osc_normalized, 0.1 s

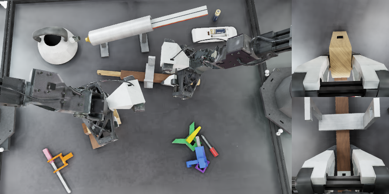R 96 -80 23, 8 58 -81, 99 -17 -2, 22. L -27 90 80, 3 -9 -100, -96 -27 -1, 30. Camera -164 -5 782, 26 -2 -97, -7 -100 0

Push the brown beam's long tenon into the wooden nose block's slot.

[0.020, -0.034, 0.026, 0.010, 0.001, 0.008, 1.00, 0.013, 0.025, -0.001, -0.001, 0.001, 0.021, 1.00]
